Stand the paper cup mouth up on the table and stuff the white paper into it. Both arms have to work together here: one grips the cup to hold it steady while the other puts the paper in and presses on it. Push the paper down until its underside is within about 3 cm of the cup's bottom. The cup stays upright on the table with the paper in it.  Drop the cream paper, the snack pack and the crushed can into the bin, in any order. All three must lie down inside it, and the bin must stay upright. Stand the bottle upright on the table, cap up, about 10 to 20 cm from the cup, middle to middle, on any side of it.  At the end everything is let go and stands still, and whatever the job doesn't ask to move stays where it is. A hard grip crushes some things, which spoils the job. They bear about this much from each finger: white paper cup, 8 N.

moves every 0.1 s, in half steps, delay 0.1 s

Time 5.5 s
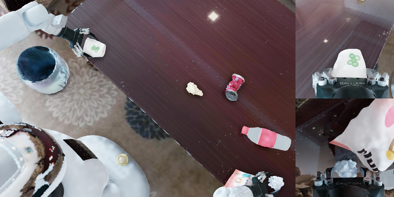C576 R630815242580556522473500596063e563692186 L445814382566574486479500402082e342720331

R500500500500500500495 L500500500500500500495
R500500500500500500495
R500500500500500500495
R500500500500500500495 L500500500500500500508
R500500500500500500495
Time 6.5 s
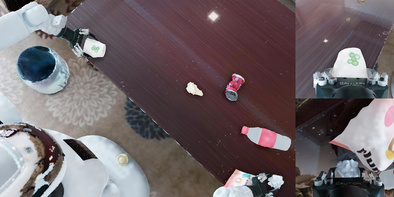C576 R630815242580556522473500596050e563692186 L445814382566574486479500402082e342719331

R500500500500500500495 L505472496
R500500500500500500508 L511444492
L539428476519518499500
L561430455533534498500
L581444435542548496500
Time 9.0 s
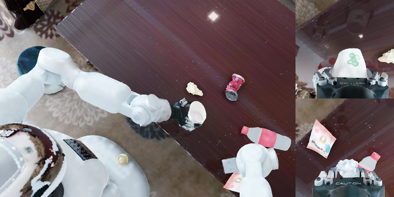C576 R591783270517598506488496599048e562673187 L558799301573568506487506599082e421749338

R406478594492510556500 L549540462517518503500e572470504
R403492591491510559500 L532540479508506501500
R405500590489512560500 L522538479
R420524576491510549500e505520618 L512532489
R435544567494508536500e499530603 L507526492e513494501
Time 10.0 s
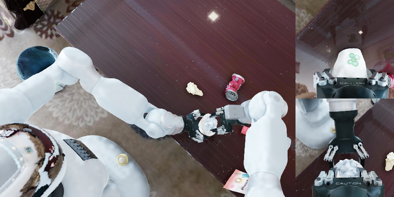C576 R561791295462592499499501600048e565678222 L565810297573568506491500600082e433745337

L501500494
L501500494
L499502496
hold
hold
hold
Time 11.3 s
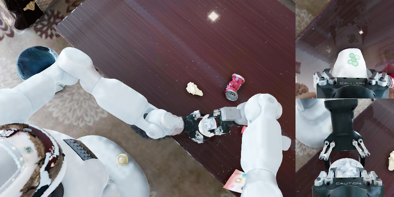C576 R560801296462593499499500600048e565682224 L565811296573568506492500600082e434745337

R499516498
R499508498
hold
hold
hold
R500494500500500500514
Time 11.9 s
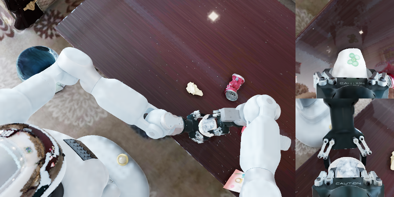C576 R560802296462593499499501600050e565683225 L565811296573568506492500600082e434745337

R506484501500500500511
R511466502500500500507
R517456503
R515456504
R512464503
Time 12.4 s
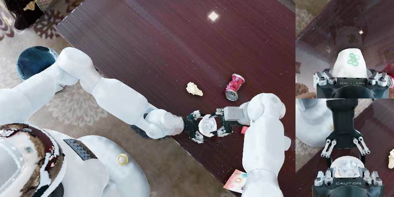C576 R563796295463593499499501600059e565681224 L565811296573568506492500600082e434745337

R507478502
R502490503
hold
hold
hold
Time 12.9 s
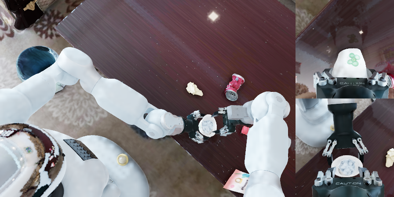C576 R564793296462593499499501600059e565679223 L565811296573568506492500600082e434745337

hold
hold
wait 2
R500500500500500500460
R500500500500500500460
R500500500500500500460
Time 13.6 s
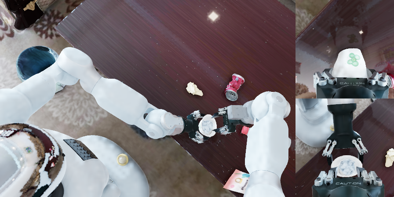C576 R564793296462593499499501600030e565680223 L565811296573568506492500600082e434745337

R500500500500500500471
R493518500500500500483
R487536499500500500495
R482546496
R484546495
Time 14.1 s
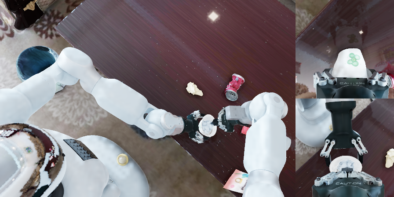C576 R562797296462593500499500600000e565681224 L565811296573568506492500600082e434745337

R488540497
R492534496
R495528496
R495524496
R495520496
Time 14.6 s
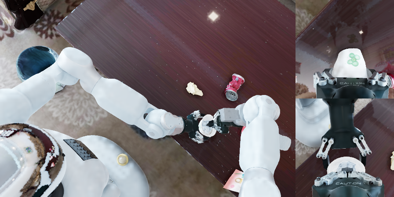C576 R560804296462593500499500600000e565685225 L565811296573568506492500600082e434745337

R498518497
R498514497
R498508497
R500506497
R500506497
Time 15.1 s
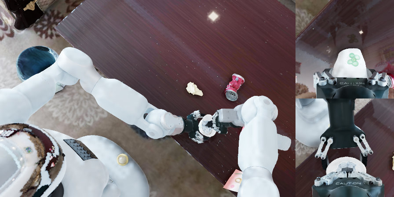C576 R560806296462593500499500600000e565686226 L565811296573568506492500600082e434745337

R499506496
R498506497
R498504497
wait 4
R502474499500500500540 L500498500500500500519
R502448499500500500540 L500498500500500500519
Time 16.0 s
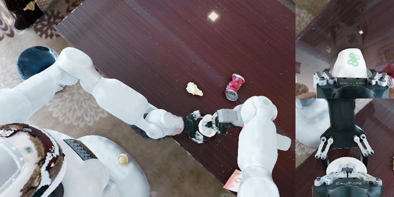C576 R559806295462593498499501600007e565684225 L565811296573568506492500600086e433745337

R504418502502500499540 L500498500500500500514
R503406500502500499536
R509394488501504492524 L477478499
R517388475500508483513 L453458497
R530412446498512474500 L432434498500506500500
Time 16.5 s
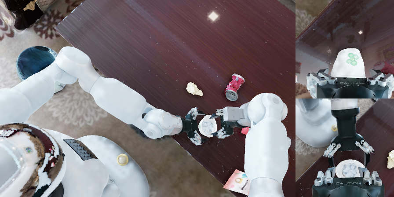C576 R563783291469595499503502600062e565673214 L561807297573568507491499600100e430742341

R541442420497516470500e486432406 L418420496500510503500e445456558
R543484404496516471500e484454407 L414412521504524512500e448408585
R548508403496516471500 L413414537507540520500
R542528402497514475500 L443442567510542520500
R543534404498514477500 L468472568508540521500e491368559
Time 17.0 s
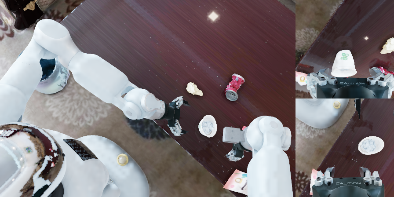C576 R577781268496600498519503598062e562664193 L540789303563577491518497598100e420723356

R541540410497512480500 L489496580508534521500e516372543
R540542413497512480500 L496506590510530520500
R534536425498510484500 L502518590510528520500
R527532435499508488500 L511516589509528518500e554400502
R524522458500506490500 L515518591509528518500e567398493
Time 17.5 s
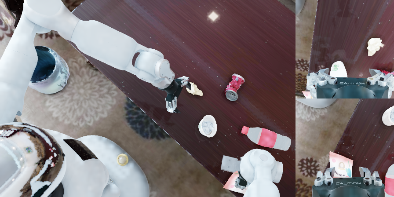C576 R587791246513599495529501596062e559668178 L540789320544587478548498588100e425698363

R516516468500506493500 L516520603510528517500
R508504487 L516522595509524516500
L516520593509522516500
R501496504 L515512568506516511500e558474475
R501496504 L513508555505510506500e542484479
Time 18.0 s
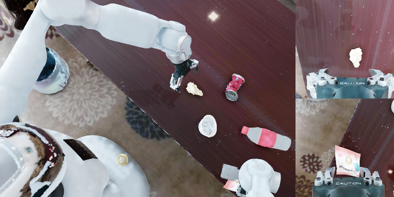C576 R589793242516599494531501595062e558670174 L543794340526593475567500574100e440684359

R501496504 L504504529502504503500
R501496504 L502502513
hold
hold
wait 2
R500500500500500500539 L509532496500504500471
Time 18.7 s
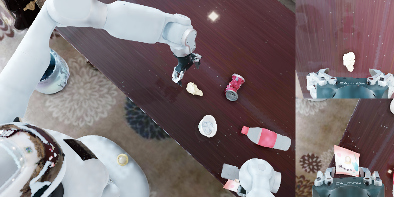C576 R590793242516599494532500595062e558670175 L544794343525594476569501573100e446685356

R500500500500500500539 L518562491500506500471
R507530500500500500529 L521592482501504502479
R516560498500500500510 L527598480503502500495
R519594489 L521582482
R522612486 L516558488
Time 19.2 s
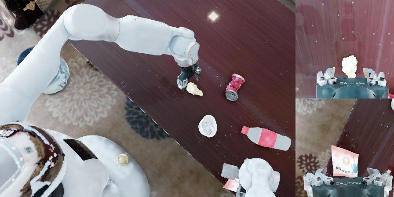C576 R592803243517599495531499595101e560672179 L548815338523594475571501570072e453695351

R515596484 L512524503e504534492
R512570486 L504506502e494522499
R508536494 L503496500
R502514496
hold
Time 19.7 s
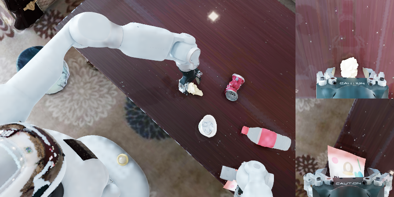C576 R595817241516599494532501595101e563677188 L550818338524594476571500570072e454701349

hold
hold
R500502500500500500460 L500500500500500500460
R500500500500500500460 L500498500500500500460
R500500500500500500460 L500498500500500500460
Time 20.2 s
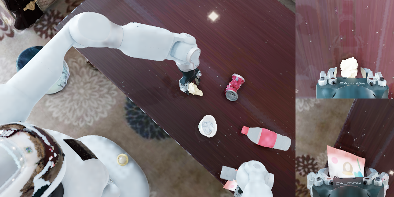C576 R595817241516599494531500595077e563677188 L550818338524594476571500571036e454701349

R500500497500500500468 L500500500500500500476
R500500497500500500469 L500500500500500500487
R500500497500500500469 L500500500500500500488
L500500500500500500488
hold
R497482502 L494470502
R492464506 L488442504
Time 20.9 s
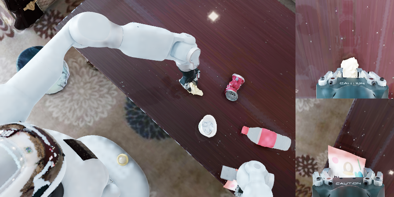C576 R594817241516599494532501595076e563676187 L549817338523594476571500570030e451698351

R485444523502490499490 L457422512502496503490
R475436533502482499490 L421424514504492509490
R457434549500470500490 L388442520508486514490
R447434559500460500490 L373462519507484517490
R438442568501454502490 L360482519509484518490
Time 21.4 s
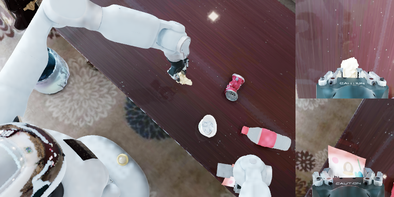C576 R587802249517598497512501599076e562670185 L528800346517597484563502578030e436684360

R437448569501454502490 L363486524510484517490
R433456571502454499490 L362492522507486517490e428438513
R431460575502454499490 L362498525506486515490e433436507
R427468576500456500490 L359502532509486516490
R429472579502456499490 L355508530509484516490
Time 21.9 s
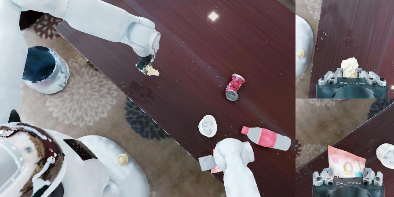C576 R568791269516599505468501595075e562663195 L490798356503600496549502587030e415670363

R426480579502456499490 L361506528509486516490e451438491
R426484579500456500490 L358508530507486517490e456442488
R425492577500456500490 L361510530506486515490
R428496578500456500490 L359514532508484514490
R424502576500456500490 L361514530509484516490e454468489
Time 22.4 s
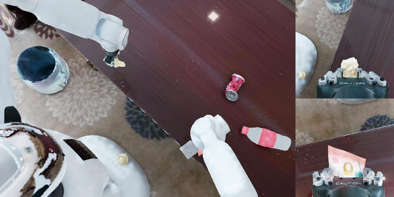C576 R550789288514598511434501575075e562660213 L455800365490599504536500593029e401660362

R428506578501458502490 L360514529509484516490e462468486
R427512576501458502490 L361516530508486514490
R431514578502458499490e482500593 L360520529506484515490
R429522575500458500490e478506595 L365522532508484514490e476484491
R433526574500458500490 L364522535508484514490e493480490
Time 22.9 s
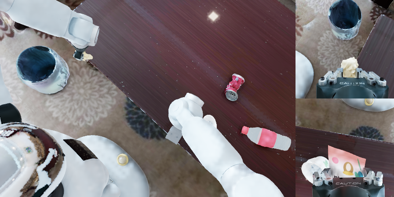C576 R533792305509599515412501548075e559661233 L423804373478597509524497597029e391656360

R435534573500460500490 L362524535509486516490
R435538573500460500490 L363528536511484514490
R440544564500462500490 L367534536511484514490e508508504
R447546559500466500490 L367538538511484514490e526512511
R457546546501474502490 L366544541510484517490
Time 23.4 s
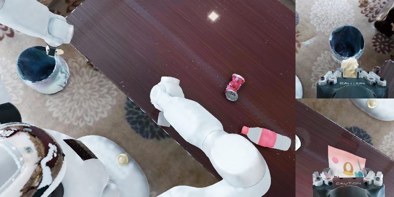C576 R518803321503599516401501514075e553668252 L389811381464593513512491599029e388659360

R465542540501482502490e486550535 L368552540509482516490
R476540528500492500490e492550523 L380566536509484513490
R476536525 L386578537511486514490e505586521
R486530518 L409598532506490508490e517602520
R490524517 L429608535505496504490
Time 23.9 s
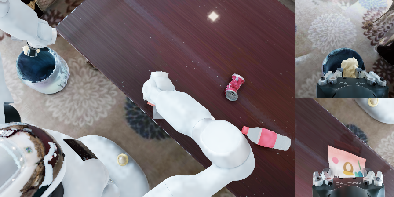C576 R511812327501599517400500506075e550678260 L359831387452587513501486599029e389676364

R494520512e503536500 L454604529
R494520509e506536495 L471598521
R495518506 L495578521
R496514505 L499558516
R496508505 L502530513
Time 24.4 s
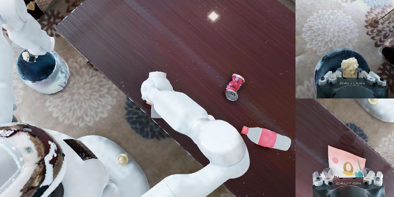C576 R511817329502599517400501506075e549684261 L352853390451586513500485599029e393697365

R498502504 L502508509
R498500504 L505500506
R498498504 L505500504
R498498504 L505500504
R498498504e504508495 L504500502
hold
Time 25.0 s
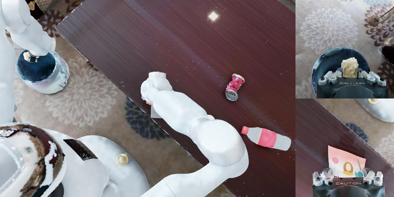C576 R510817329502599517400501506075e549685261 L352854391451586514500484599029e394701365

hold
hold
hold
R500500500500500500527 L500500503500500500540
R500500500500500500527 L500500500500500500540
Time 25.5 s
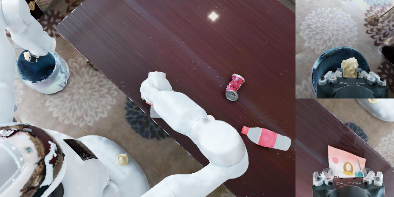C576 R510817329501599517400500506086e550684260 L352854391452586514500484599047e393697365

R502480496500500500523 L500470500500500500540
R502458493500500500508 L502440499500500500540
R502442493 L507404490499498498532
R501438492 L515386477499494498519
R507426490502500499500 L541384465501482492506
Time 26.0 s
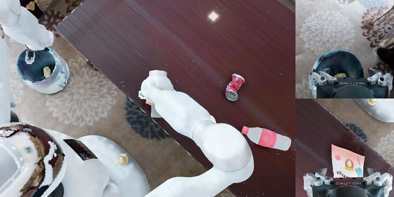C576 R511808327502599517400501506101e552678256 L355836393452587515499482598099e388683364

R514414489503502500500 L562388452505472486500
R530412490504508499500 L586404444507464482500
R545416494506512498500 L601422438506462481500e481420474
R563436498506514498500 L613438437507464480500e513434483
R580452504506514498500e508452457 L619444442510466483500
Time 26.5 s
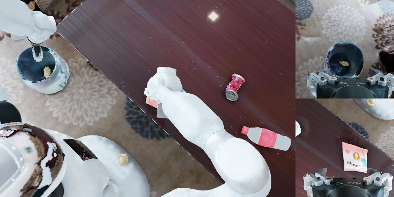C576 R521788326504598520401501514101e555666246 L378812382462592509465477591100e379660358

R589472506506516498500e504462465 L623458437508466484500
R597484510508516497500 L630466437507468482500e539468499
R600498511506516498500 L632472440507470482500e558470505
R598504512506516498500e504492485 L629472442507472485500
R598512512506514498500e499492496 L629478440507472485500
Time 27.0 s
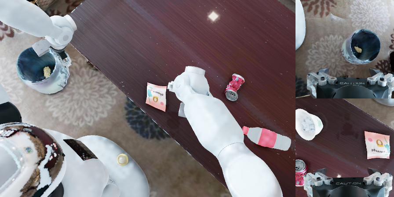C576 R543785328508597525404501527101e558662238 L410803367474596506434478572100e388652357

R601512512505512496500 L631480441507472485500
R601514515504514499500 L631484438507472485500
R597520513504514499500 L629484440508474487500
R598522512503512498500e498510514 L629486440508476487500
R596522512504512499500e494506519 L632486440508476487500
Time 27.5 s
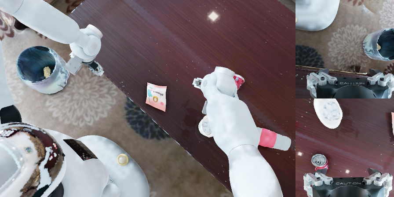C576 R569789332512595528408500538101e559665238 L447798351486599508414484548100e406652359

R594518513505512496500 L631488441506474488500e570526508
R587518510503510498500 L633488444507476485500e572532507
R566518509502508499500 L634490446507476485500
R558514507502508499500 L636490445508476487500
R542510506e491502522 L637490446508476487500
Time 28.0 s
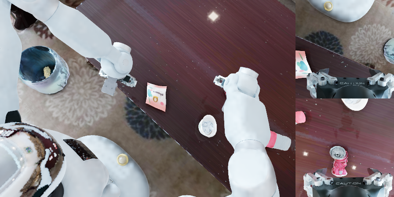C576 R586793335515594530411500545101e558668241 L477796337494599512404491527100e425658358

R536510506502504499500e488496524 L634488446508476487500e585540484
R522502503 L620490454506478488500e575542484
R510498500 L610492457504480489500
L583494471504484492500
L561496478502490493500
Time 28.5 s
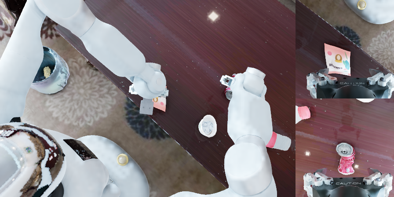C576 R591794335516594530411501546101e557668244 L506793325500599517400499507100e444665354

Re493490510 L528498491500494497500
Re493490510 L510500497
hold
hold
hold
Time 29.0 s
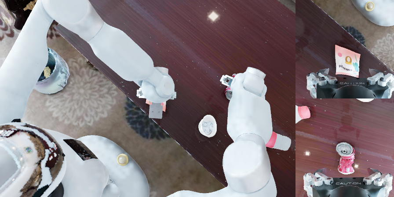C576 R591794335516594530411501546101e556670247 L509793324501599517400500506100e448668352

hold
R502532506500498500491 L502532506
R505562514500496500491 L502564513
R512596516498496501493 L500594520500502500500
R518606524 L505604524
R519586523 L503586520503502500500e506574505
R516562518 L505560516e499562506
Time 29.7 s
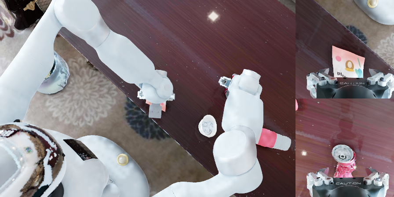C576 R592814341514594530410499544092e554682253 L509815328501599517400500508100e450679353

R514526509 L506526508
R507510500 L503506508
R503500498 L504498505
L502498503
hold
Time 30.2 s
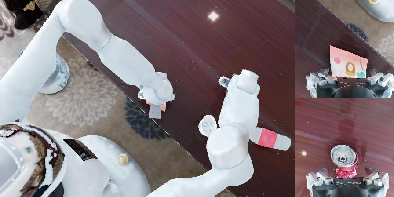C576 R594817342515594530410500544092e552688256 L509818329501598517400500507100e450686353

hold
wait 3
R501498502500500500460 L500500500500500500460
R501498502500500500460 L500500500500500500460
R500500500500500500460 L500500500500500500460
R500500500500500500463 L499500498500500500468
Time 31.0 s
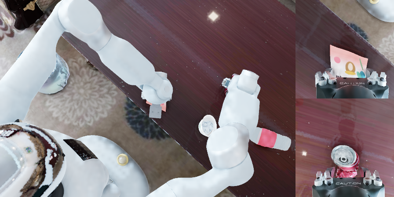C576 R594817342515594530410500544052e552688256 L510818329501598517400500507076e450686353

R500500500500500500474 L499500498498500501468
R500500500500500500476 L499500498498500501469
R500500500500500500476
R500500500500500500476
hold
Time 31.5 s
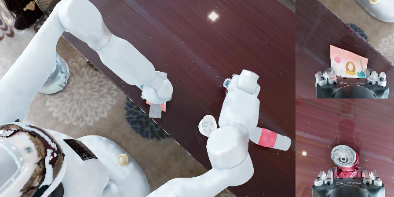C576 R594817342515594530410500544051e552686256 L509817329501599517400500507075e448682354

R496484501 L494470502
R490466503 L489438506
R470454510502490499490 L453418517501500504490
R451456514500480500490 L415420526501500512490
R424468519501474502490 L381442538500498517490e420450529
R414476521500470500490 L366464541500498520490e414466528
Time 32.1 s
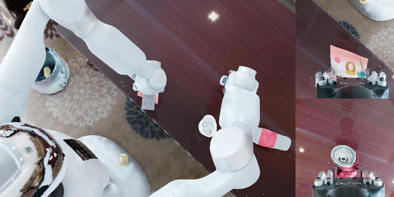C576 R586808344512594532406501534051e552679256 L495800336494598518400493505075e438672358

R401486521498468501490 L356484547501498522490
R401488524498468501490 L360490549501498519490
R402494522500470500490 L357500548501498519490
R401496524501470502490 L357502548501498519490
R398500523500470503490e491500512 L358506547501498519490
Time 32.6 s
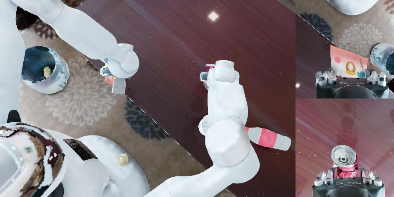C576 R559805350502594534400501503051e549673260 L455798351475595519403474502075e414666363

R402500525500472500490e492506513 L358510547501498519490e409504508
R399506525501472502490 L358514547500498517490e406510504
R398510523500470503490 L358516547500496517490
R409512522498474501490 L360516549500496517490
R421512521500476500490e492524516 L360520549500498517490
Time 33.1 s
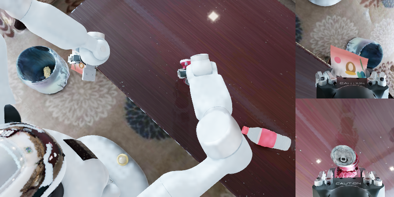C576 R538806356495594533402501481051e545674264 L423801363462590519408461500075e395666363

R433516517501480502490e499532506 L361526550501496519490
R441520511501484504490 L362528552501496519490
R457522509501488502490 L364532555502496516490e437526492
R466522510500494500490 L363538554502496516490e441532491
R478522507e504536499 L364548551503496518490
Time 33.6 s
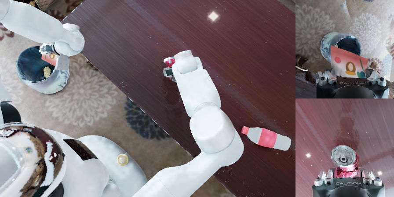C576 R526811358490594532405501468051e543679267 L388809376448583519415448497075e383670362

R484522505e510540493 L368554553503496518490
R490520503 L375568550503496518490
R492518503 L382582549503496518490
R496516505 L406602544501498512490
R495516504e505526494 L428616543502500506490
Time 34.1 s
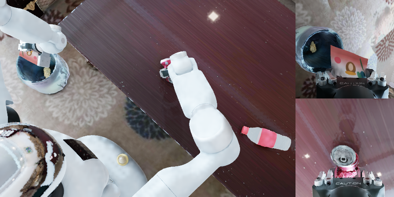C576 R523816359490594532405500468051e544685267 L358829386437576518423437494075e383686363

R498510501e508524491 L454612532
R498504501 L475604523e531602492
L495582516e522582489
L497564512
L504534512
